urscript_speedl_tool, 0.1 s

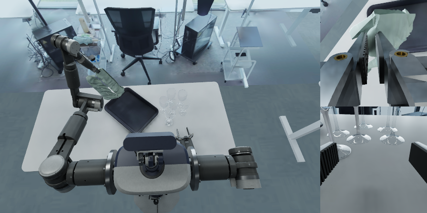R 177 1254 482, -17 21 96, 99 0 17, 74. L -387 815 695, 14 94 32, 72 13 -68, 8. Camera 1313, 0 88 48, 100 0 0

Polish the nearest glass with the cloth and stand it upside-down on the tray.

speedl(in_tool([0.013, 0.001, 0.002, 0.00, 0.00, 0.00]), a=5) # right
rq_move(2) # right
speedl(in_tool([0.000, 0.000, 0.000, 0.00, 0.00, 0.00]), a=5) # left
rq_move(255) # left
